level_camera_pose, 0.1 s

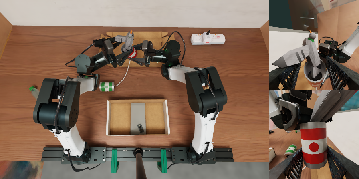R -8 602 387, -100 -3 9, 10 -25 96, 52. L -27 533 377, 88 -20 43, 45 5 -89, 64. Camera 790, 1 95 32, 100 -1 0
R498651347400497509510475596052 L493633344588480543545505411064

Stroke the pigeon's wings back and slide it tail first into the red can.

R498653346401498510510477597040 L493634344588479544546506411066
